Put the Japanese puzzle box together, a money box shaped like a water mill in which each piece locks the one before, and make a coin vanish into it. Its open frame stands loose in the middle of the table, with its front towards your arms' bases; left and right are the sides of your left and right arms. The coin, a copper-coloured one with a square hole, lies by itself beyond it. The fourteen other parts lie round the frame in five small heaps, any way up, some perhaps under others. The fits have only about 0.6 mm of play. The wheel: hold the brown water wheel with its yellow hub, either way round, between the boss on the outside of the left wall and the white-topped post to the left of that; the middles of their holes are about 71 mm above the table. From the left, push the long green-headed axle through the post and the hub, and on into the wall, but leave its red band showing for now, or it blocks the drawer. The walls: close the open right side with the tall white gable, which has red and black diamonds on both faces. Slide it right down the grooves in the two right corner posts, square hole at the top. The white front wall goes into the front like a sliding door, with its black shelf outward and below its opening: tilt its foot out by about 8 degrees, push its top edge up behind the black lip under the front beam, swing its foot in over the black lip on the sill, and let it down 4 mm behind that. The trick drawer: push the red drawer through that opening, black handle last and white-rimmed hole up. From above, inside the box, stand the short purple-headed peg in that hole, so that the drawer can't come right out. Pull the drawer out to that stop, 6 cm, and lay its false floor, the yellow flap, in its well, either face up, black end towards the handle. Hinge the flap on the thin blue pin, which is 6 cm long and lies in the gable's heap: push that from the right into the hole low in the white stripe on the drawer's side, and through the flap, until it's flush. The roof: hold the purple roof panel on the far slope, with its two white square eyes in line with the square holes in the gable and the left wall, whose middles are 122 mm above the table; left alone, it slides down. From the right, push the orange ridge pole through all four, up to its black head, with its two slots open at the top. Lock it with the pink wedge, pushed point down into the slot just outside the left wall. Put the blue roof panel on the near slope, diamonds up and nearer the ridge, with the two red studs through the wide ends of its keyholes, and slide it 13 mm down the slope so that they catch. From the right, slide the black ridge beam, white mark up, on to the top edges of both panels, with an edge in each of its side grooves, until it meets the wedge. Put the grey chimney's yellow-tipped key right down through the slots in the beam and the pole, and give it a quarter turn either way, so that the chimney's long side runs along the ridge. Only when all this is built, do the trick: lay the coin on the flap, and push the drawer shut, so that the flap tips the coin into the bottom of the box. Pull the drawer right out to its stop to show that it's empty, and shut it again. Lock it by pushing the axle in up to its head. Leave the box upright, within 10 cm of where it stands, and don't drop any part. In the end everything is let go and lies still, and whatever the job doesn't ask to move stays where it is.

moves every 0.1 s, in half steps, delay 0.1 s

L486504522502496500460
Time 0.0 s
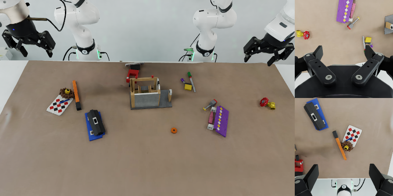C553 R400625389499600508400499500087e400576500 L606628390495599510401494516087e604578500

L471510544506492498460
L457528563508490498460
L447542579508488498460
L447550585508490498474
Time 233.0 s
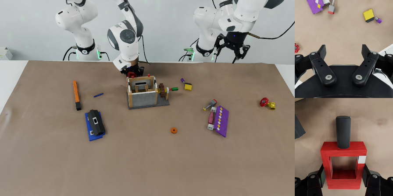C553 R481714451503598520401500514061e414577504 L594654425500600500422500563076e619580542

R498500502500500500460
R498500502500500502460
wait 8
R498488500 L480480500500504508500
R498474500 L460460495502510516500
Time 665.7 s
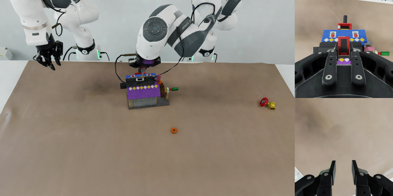C553 R399654408499600500450499414031e387575527 L496655411491587548599502514022e577599470

L498508502
L498506502
hold
hold
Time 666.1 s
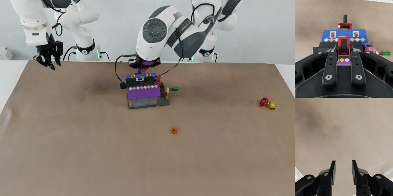C553 R399654408499600500450499414031e387575527 L496657411491587548599502514022e577599470

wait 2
L500502502
L498506502
L498512502
L498516502
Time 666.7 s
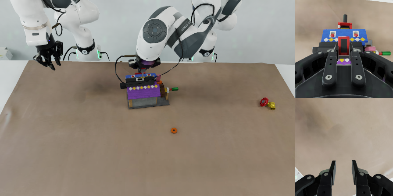C553 R399654408499600500450499414031e387575527 L496657411491587548599502514022e577599470

L498518502
L500520502
L500524502
L500530502
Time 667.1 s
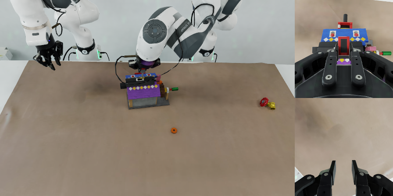C553 R399654408499600500450499414031e387575527 L496658412491588547599503514022e578598471

L500536500
L500538500
L500544500
L500550500
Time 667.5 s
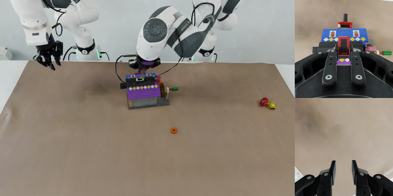C553 R399654408499600500450499414031e387575527 L496658412491588546599503514022e578598471

L500554500
L500500500500500500490
hold
hold
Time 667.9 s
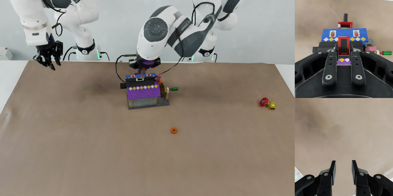C553 R399654408499600500450499414031e387575527 L496657412490588546599504514022e578597472

hold
L500494500
L498488500
L498488500
L498482500
L496478500502500498490
L496478500
L494476498
L494474496504500498490
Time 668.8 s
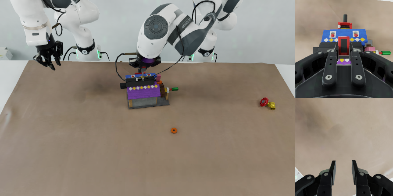C553 R399654408499600500450499414031e387575527 L496655412491588546599504513022e578597472

L492478496
L490484496
L488492494
L488498494
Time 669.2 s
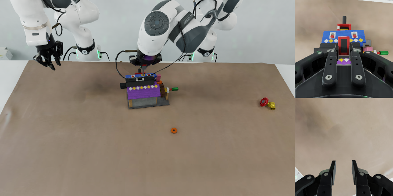C553 R399654408499600500450499414031e387575527 L497653412491588546599504513022e578597472

L488500494
L488500494
L486498492
L486494490
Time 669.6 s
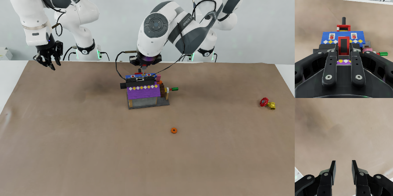C553 R399654408499600500450499414031e387575527 L496654413492587548599502513022e578598471

L490488490
L494486492
L498488496
L502492500
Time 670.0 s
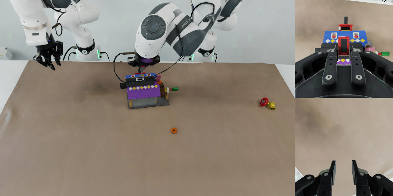C553 R399654408499600500450499414031e387575527 L495653411491587548599502514022e576600469

hold
L502502502
L504502504
L504502504
L502502504
L502502504
L502502504
L504502502
L504502502
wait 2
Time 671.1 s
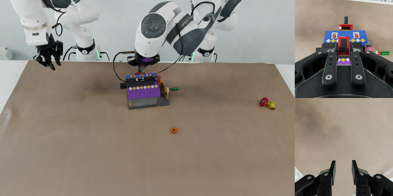C553 R400654408499600500450499414031e387575527 L495653412491587548599502514022e576600469

hold
hold
hold
hold
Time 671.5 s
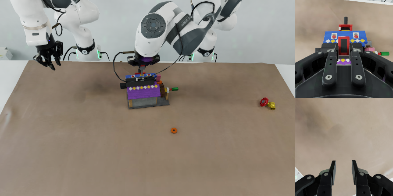C553 R400654408499600500450499414031e387575527 L495653412492587548599502513022e576600469

hold
hold
L500502496
hold
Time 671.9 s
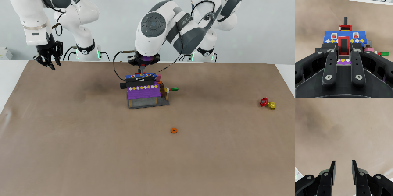C553 R400654408499600500450499414031e387575527 L495653412492588547599502514022e577600470

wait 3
L498504500
L496510500
L496510500
L496508500
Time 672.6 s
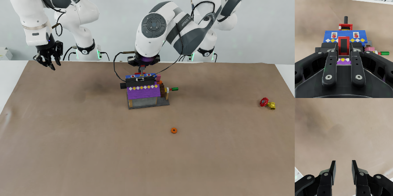C553 R400654408499600500450499414031e387575527 L495654412491588547599502514022e577600470

L498504500
hold
L498504500
L498508500
L498510500
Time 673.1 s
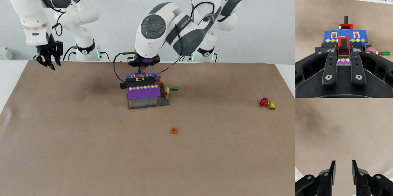C553 R400654408499600500450499414031e387575527 L495654412491588547599502514022e577600470

L498512500
L498512500
L500512498
L500508498
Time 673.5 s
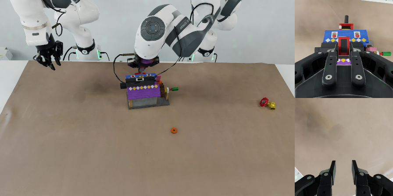C553 R400654408499600500450499414031e387575527 L494656412491588547599502514022e577600470

L500506498
hold
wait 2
L500504500
L502508500
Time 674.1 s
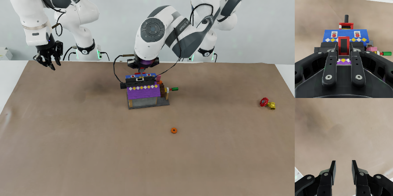C553 R400654408499600500450499414031e387575527 L494657412491588547599502514022e577600470

L502514500
L502516500
L502516500
L502520502
